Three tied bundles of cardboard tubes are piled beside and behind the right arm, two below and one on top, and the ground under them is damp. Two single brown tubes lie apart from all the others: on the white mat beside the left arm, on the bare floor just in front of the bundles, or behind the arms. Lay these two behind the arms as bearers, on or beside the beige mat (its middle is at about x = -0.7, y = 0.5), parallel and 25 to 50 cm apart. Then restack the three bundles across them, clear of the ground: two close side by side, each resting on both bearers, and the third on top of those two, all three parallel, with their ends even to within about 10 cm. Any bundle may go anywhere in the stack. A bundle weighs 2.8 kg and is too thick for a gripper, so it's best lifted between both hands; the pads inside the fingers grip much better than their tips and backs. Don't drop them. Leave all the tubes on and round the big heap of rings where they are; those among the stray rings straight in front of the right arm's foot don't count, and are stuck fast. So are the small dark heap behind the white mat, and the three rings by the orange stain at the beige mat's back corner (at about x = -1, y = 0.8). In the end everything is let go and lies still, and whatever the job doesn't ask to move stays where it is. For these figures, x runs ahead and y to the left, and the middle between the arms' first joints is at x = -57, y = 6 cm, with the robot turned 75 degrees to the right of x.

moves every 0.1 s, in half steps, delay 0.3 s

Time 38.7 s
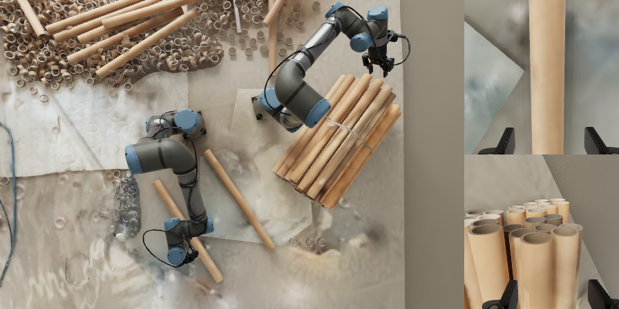C589 R680834346540572443558432455068 L440887144500600500416500446068

hold
L504500498
L514496497498502500500
L531492495496506500500
L547488492494508499500
L563484493492512499500
L577480493490514497500
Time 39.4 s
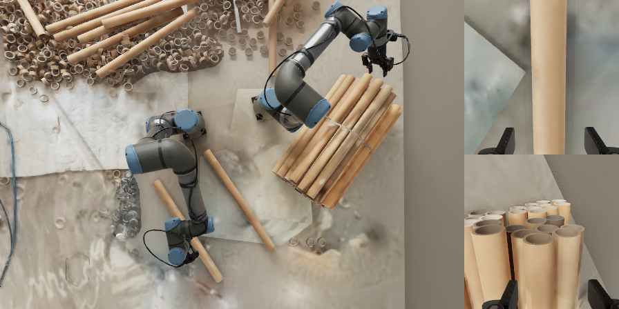C589 R680834346540572443559432455068 L441887144500600499415500447068

L591476494488518495500
L603472497487518493500
L616468502487520493500
L626466507485522491500
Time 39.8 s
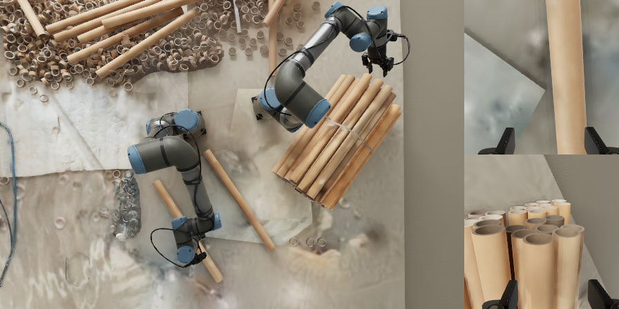C589 R680834346540572443559432455068 L453884142501600494411498454068

L635464512485526489500
L641460520485526485500
L648456529488526481500
L651454537488528479500
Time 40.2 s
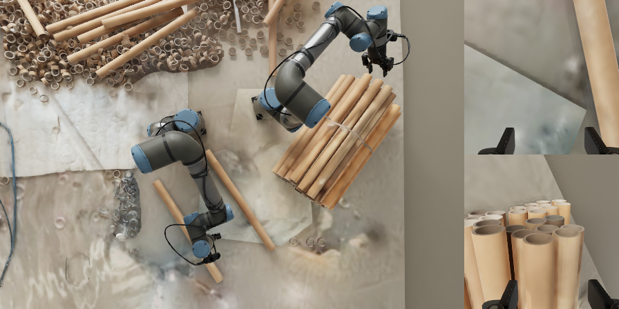C589 R680834346540572443559432455068 L475878143505599485406499466068

L655452546490528477500
L654450556492528473500
L651450565494526471500
L650448575497528468500
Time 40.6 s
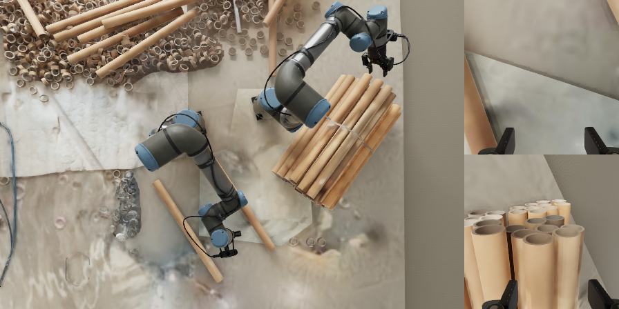C589 R680834346540572443559432455068 L502870148513596475402509483068

L645448583499526468500
L639446590503526466500
L630448596505524466500
L622448601507522466500
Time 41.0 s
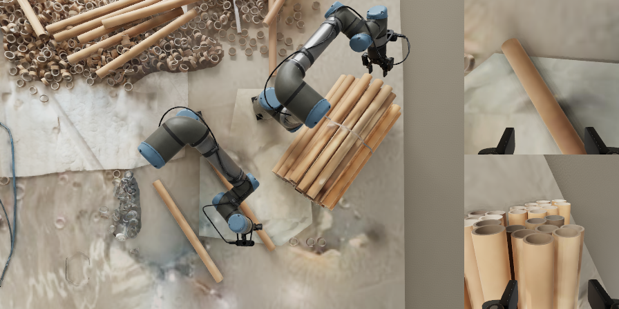C589 R680834346540572443559432455068 L530861160525592469404527500068

L613450604509520467500
L603450605513518467500
L593454605515518467500
L583456604517516469500
